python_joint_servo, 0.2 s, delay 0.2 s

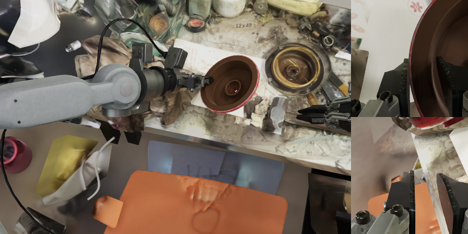R joints 28 27 -69 68 71 -23 -83, 501 -215 195, -5 89 -46, 88 -18 -45, 21. L joints 137 46 -89 -104 -147 8 -16, 576 12 116, 47 -58 -67, -20 -80 56, 21. Camera 118 -8 1098, 33 7 -94, 22 -98 0
right.servo_j([0.486, 0.474, -1.206, 1.195, 1.246, -0.396, -1.443])
right.gripper.move(0.021)
left.servo_j([2.394, 0.802, -1.560, -1.807, -2.565, 0.137, -0.288])
left.gripper.move(0.021)

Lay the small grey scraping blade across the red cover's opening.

right.servo_j([0.624, 0.590, -1.419, 1.073, 1.124, -0.177, -1.528])
left.servo_j([2.353, 0.947, -1.576, -1.762, -2.571, 0.183, -0.531])
left.gripper.move(0.000)
